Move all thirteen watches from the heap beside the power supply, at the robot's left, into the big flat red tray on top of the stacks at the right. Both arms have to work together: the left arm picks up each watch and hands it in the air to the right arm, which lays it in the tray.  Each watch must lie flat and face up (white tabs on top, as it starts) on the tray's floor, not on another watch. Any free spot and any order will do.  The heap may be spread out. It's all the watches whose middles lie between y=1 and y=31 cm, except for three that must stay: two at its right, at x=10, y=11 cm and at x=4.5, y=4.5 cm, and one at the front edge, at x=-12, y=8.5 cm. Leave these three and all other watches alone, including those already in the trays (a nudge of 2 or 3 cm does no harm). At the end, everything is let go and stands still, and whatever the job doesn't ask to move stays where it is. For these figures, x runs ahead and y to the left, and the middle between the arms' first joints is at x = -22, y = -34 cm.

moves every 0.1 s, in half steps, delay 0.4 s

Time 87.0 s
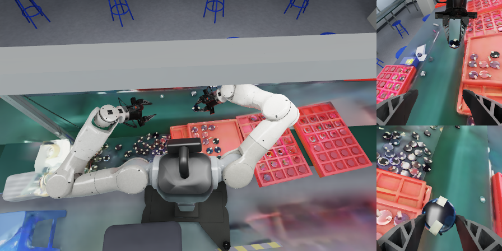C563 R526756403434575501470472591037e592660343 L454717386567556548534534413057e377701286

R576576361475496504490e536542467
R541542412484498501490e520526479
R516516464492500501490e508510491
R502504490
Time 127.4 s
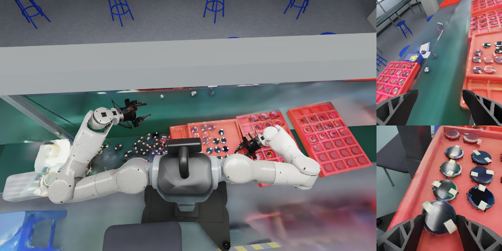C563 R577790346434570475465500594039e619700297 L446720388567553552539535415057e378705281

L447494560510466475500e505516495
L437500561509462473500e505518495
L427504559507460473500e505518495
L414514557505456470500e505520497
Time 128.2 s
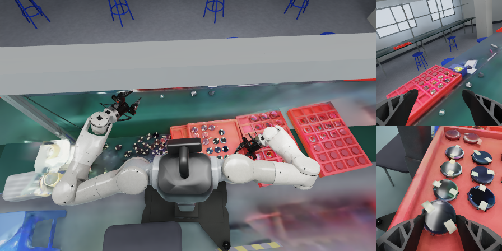C563 R577791346434570475465500594039e619700297 L426718411549524584581524446057e380711279

L379584508493444470500e508524499
L384598493488444472500e508526499
L388610479484442475500e510526502
L399618463482444477500e510524504
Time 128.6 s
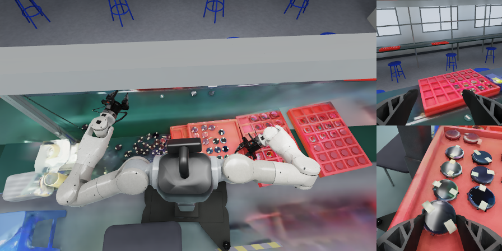C563 R577791346434570475465500594039e619700297 L403726419517515597598505482057e381716278

L411626449479446478500e510524502
L424632435477446478500e510524504
L439630425475450480500e510522504
L453626415472454483500e510522504
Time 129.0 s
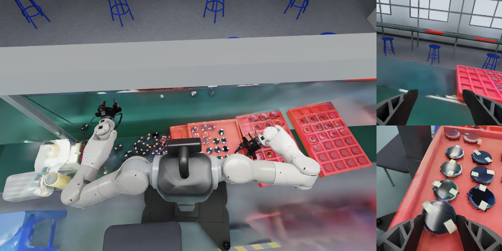C563 R577791346434570475465500594039e619700297 L376749416475526593594485530057e383722279

L466618411472456485500e509520506
L479608409474460486500e507518505
L490596411474464488500e507516505
L498586415473468490500e507516505
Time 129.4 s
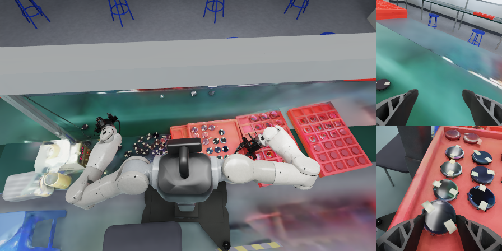C563 R577791346434570475465500594039e619700297 L362776400448547572574481565057e385726279

L505570424477474492500e507514505
L507556432481478495500e506510503
L509544445485484495500e504508503
L507530461488488496500e504506503
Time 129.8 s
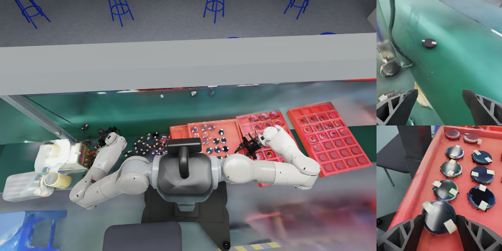C563 R577791346434570475465500594039e619700297 L359795383438562548554489584057e386730280

L504518476492492497500e502504502
L501508492e500502502
hold
hold
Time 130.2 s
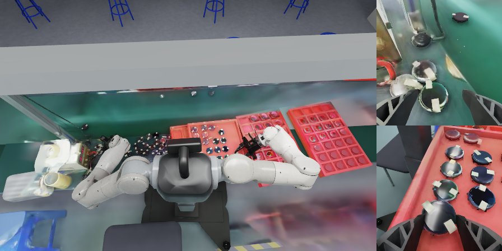C563 R577791346434570475465500594039e619700297 L360806370435570529540499592057e388732281

hold
hold
hold
hold
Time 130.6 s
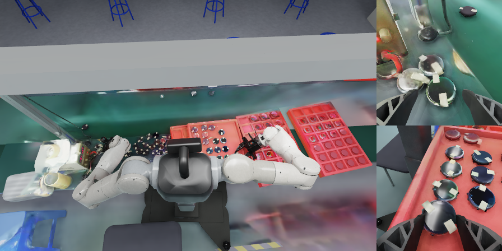C563 R577791346434570475465500594039e619700298 L360807369435571527538500592057e388732281

R500504500 L500504500500500500494
R500508500 L498508502500500500494
R500508500 L498510502
R500508500 L498508502
R500508500 L498508502
R500508500 L498508502
R500508502 L498508502
R500510502 L498508502
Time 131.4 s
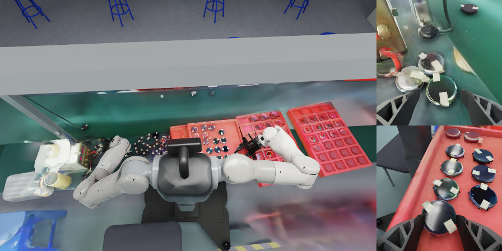C563 R577792346433570475465500594039e619700298 L360809369435571527538500592052e388733281

R500510500 L497508504
R500508500 L498508502
R500508500 L498508502
R502508500 L498508502
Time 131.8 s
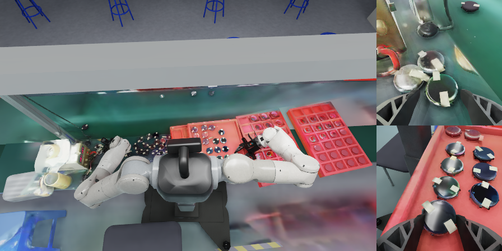C563 R577794346433570475465500594039e619699300 L359811369435571527538500592052e389734282

R502506500 L498506502
hold
hold
hold
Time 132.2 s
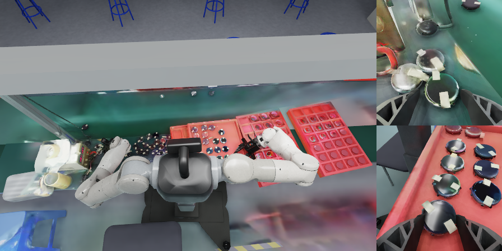C563 R577795346433570475465500594039e619699301 L359812369435571527538500592052e389735282

hold
R500502502502500498514 L502500502500502500460
R500502500500500498514 L500500502500502500460
R498498500500500500512 L500500500500500500461
L498498500500500500463
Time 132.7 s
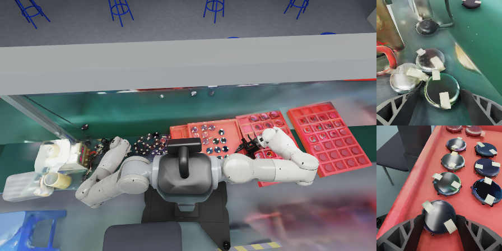C563 R577795346434570475465500594039e619699301 L359813369435571527538500592052e389735282

R500490502 L498488500500500500463
R500484502 L500476500500500500463
R501470504 L506452499
R501462504 L511436498
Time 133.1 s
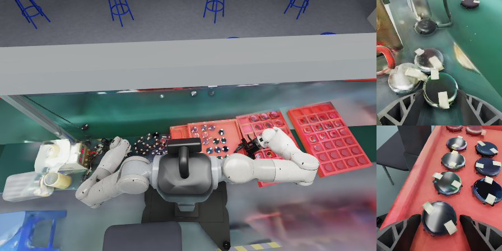C563 R577796346434571475465500594051e619699301 L359813369435571528539500592038e389735282

R486460512 L516432515502512502490
R469462515504502501500 L520440528501520504490
R450460522508500501500 L525446543503530507490
R437456526508500501500 L532448554503536507490
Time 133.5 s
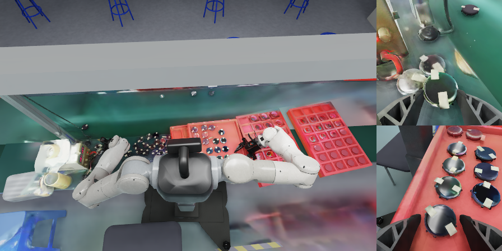C563 R577791346434571474464501593051e619700298 L359806369435571527538500592038e387731281

R432454531508500501500 L538448555503538507490
R432454533508500499500 L540448555503540507490
R432452533508498499500 L542450550503540507490
R432452533508498501500 L545448546503538507490
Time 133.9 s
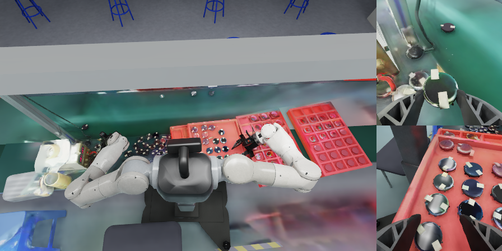C563 R568783350434571477465498594051e619700295 L364793377439568540556501583038e383722281

R434454534508498501500 L550448541503538507490
R434454534508498499500 L554448539503538507490
R434454534508498499500 L557452534503538507490
R434454534508498499500 L560450530505538507490
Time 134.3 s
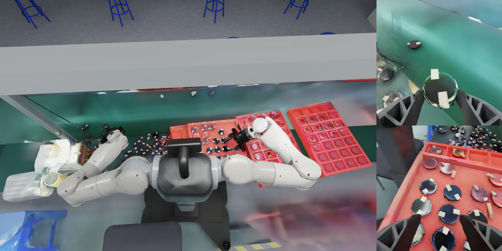C563 R556775355434572480466494594051e619700297 L371783386448565556574502567038e380715282

R434454534508500499500 L562450520503538507490
R434452534508500499500 L564450517503538507490
R436454534508498499500 L565450511503538507490
R436454534508498499500 L566450505503538507490
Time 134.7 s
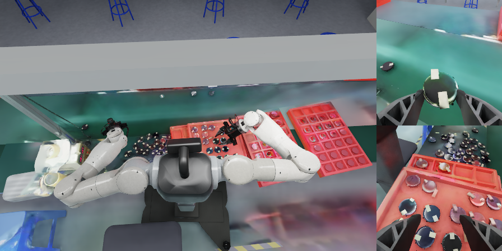C563 R541764363434573484466490593051e619697306 L383771395464560572591506541038e380712279

R434454532508500499500 L567448499503538507490
R434454532508498499500 L565448497503536507490
R434454532508498499500 L564448492505536505490
R436456534508500499500 L565448488505538507490
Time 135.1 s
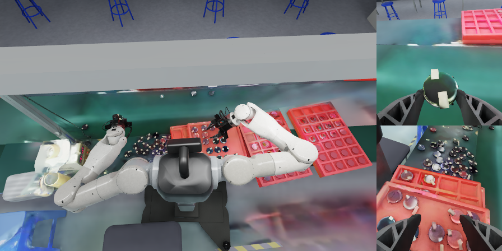C563 R528755370434574487466485593051e617693317 L396761398483557580598511514038e382713274

R436456532506500499500 L563450486503538507490
R436454532506500499500 L563450484503538507490
R434454532508500499500e467482553 L562450482503536507490
R434454532508500499500e463482551 L562450482503536507490
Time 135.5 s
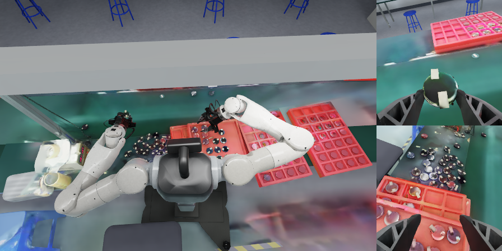C563 R515747375434574490466482592051e613688327 L408752397500555584598515490038e383714269

R431454527508500501500 L560448482503538507490
R433454527508500501500 L560450480503538509490
R431454525508500499500 L562450480505538509490
R431454525508500499500 L562450480503538507490
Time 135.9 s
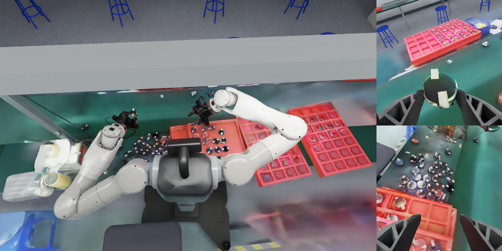C563 R502738381434575493466478591051e606682338 L421742393521554582591520464038e384713266

R430452519508500499500 L562448482503538507490
R428452518508502499500 L559446485505536509490
R427452512508500501500 L559446489505538509490
R428452508508500501500 L560446492505538507490
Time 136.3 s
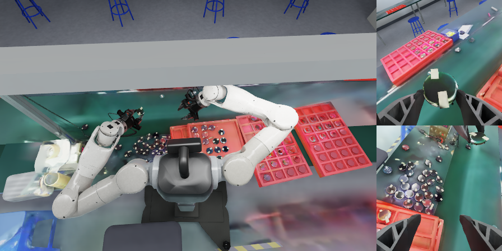C563 R488729386434575496465474590051e597677348 L434731389540554574576525440038e383710268

R437458504508500499500 L551452496505536507490
R443462499508500499500 L547460500505536507490
R458470497 L532470505503526505490
R468476495 L521478506501514504490
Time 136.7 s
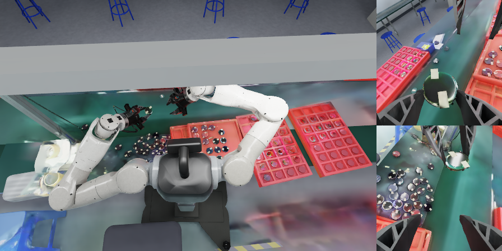C563 R473720388434575500466470589051e587671355 L448721386557555561555530422038e379706277

R480484499 L515486505502506502490
R488490500 L510490504
R496494501 L504494503
R498496502
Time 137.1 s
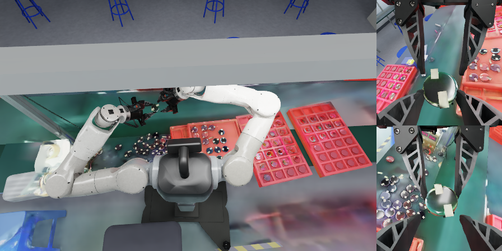C563 R463714387434575503466467588051e578667358 L456714385566556549536534413037e377700287

hold
hold
hold
hold
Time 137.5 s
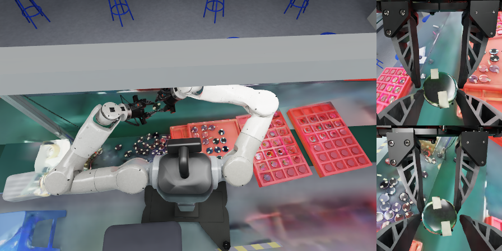C563 R461712387434575503466467588051e576666359 L458713386567557548534534412037e376698289

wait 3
R500500500502500500460
R500500500502500500460
R500502500500500500462
R500502500500500500462
R500502500500500500462
hold
L500500498498500500521
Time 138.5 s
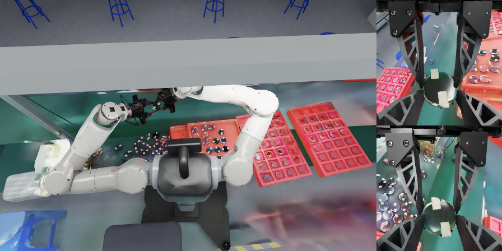C563 R460712387434575504466466588038e576666359 L458712386567557549534535413037e376698289

L500500498498500500521
L500500500500500500518
hold
hold
hold
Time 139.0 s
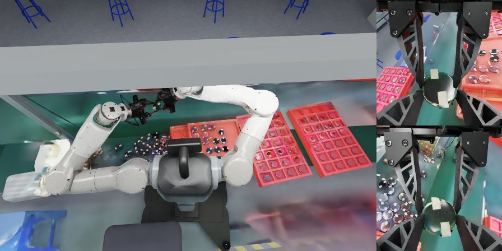C563 R460712387434575504466466588038e576666359 L458712386567557548534534412047e376698289

R507504505e504500499
R524514524e515504494
R551530547498504500490e528506488
R580546570498510500490e542510481
R611564579498510498490e553512474
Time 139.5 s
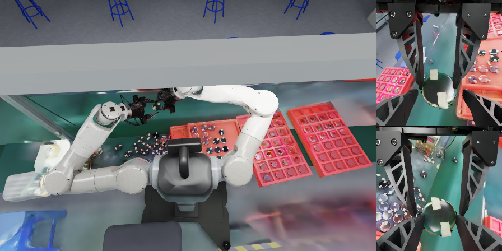C563 R461712387434575504466466588038e577667359 L458712386567557548534534412057e376698289

R639580580495510495490e560516467
R667596570493510495490e565522460
R688608551491508494490e569526453
R705622524487508494490e568530446
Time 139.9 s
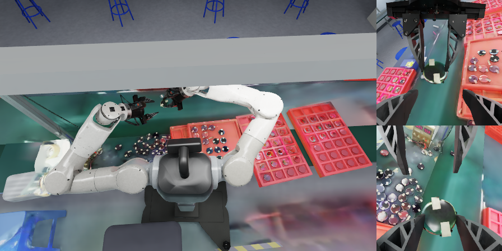C563 R472719397434575505468466588038e583668356 L458712386567557548534534412057e376698289

R710628492485506495490e567534440
R708634455482504497490e563538436
R695634423480502497490e556540434
R676628393476498498490e547540435
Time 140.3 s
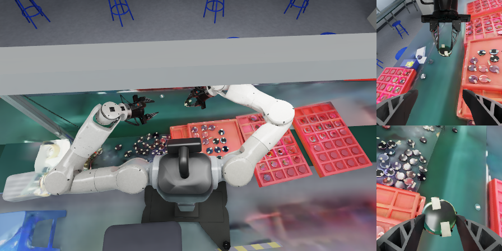C563 R506739409436577504471471591038e596673347 L458712386567557548534534412057e376698289

R653616373475496502490e541540438
R626602365477496504490e532538438
R597586368479496505490e525534445
R570564384483496505490e517528456
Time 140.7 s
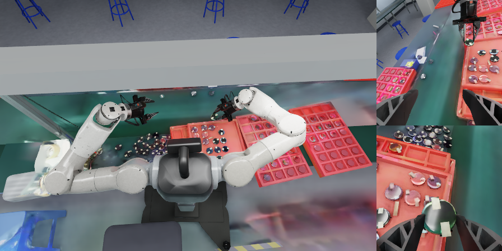C563 R547766397437578494470483594038e609681334 L458712386567557548534534412057e376698289

R547544411487496506490e511520467
R527526448491498503490e507514481
R513512480e503506492
R505502495
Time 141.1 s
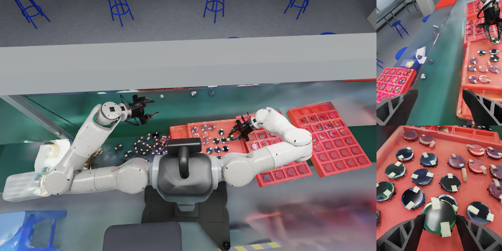C563 R571787368435573478466497594038e615689322 L458712386567557548534534412057e376698289

hold
hold
hold
hold
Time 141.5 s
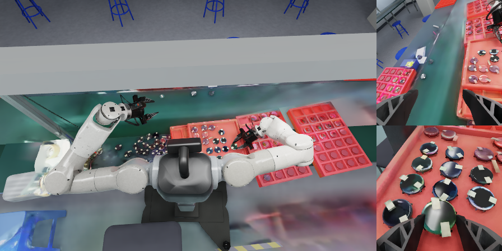C563 R575790361434571475465500594038e616691319 L458712386567557548534534412057e376698289

L502500500500500498500e500500500
L509500508499500492500e500498502
L518498515499500484500e499496508
L522500524498498477500e500494512
L523502534495494471500e499494516
L519506546492490464500e499492520
L509510558491482458500e499492520
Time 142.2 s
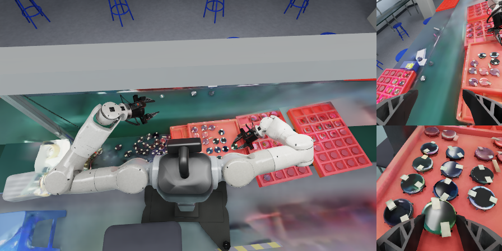C563 R575790361434571475465500594038e616691319 L460712387570552548536532412057e376698290

L492518574487472453500e500492522
L472532585482462452500e500492524
L446552594477452454500e502492527
L415578595473440455500e501492529
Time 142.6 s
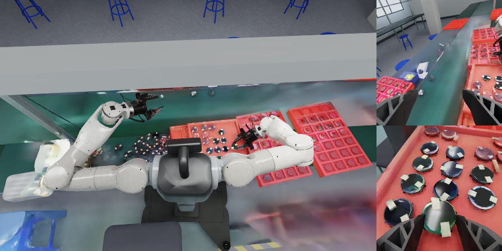C563 R575790361434571475465500594038e616691319 L464712397578535553550517415057e376696293

L384612590466430460500e501492529
L354640573463422467500e503492529
L329670543458416475500e503494529
L309694501454414482500e504496527
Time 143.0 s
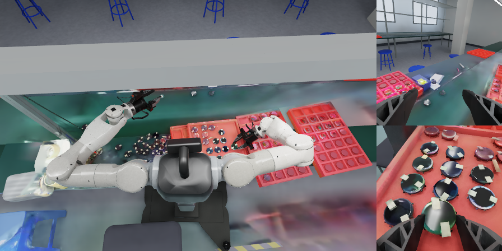C563 R575790361434571475465500594038e616691319 L455719413568519571573487433057e376695298

L300700457453412490500e504498527
L300696410450412498500e504498527
L311678371449416504500e504498525
L325650343452420510500e504500523
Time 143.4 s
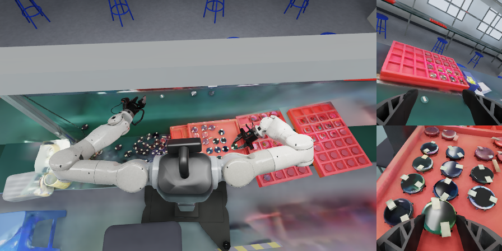C563 R575790361434571475465500594038e616691319 L423750426523531592590456493057e377694303

L350616329457426513500e505502521
L375586327461434514500e505500519
L401558342465446514500e503500517
L427536368473458514500e504500515
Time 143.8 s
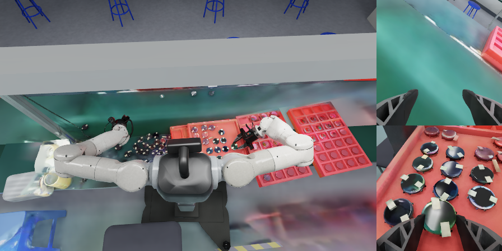C563 R575790361434571475465500594038e616691319 L382789405468562571571465562057e378693308

L451520403482468511500e502502511
L473508445489482506500e501500506
L489502480496494501500e502500502
L496498499
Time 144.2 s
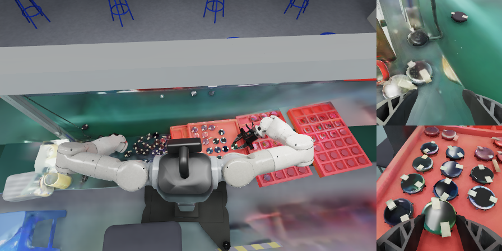C563 R575790361434571475465500594038e616691319 L358805370437572531536492593057e378694312

hold
hold
hold
hold
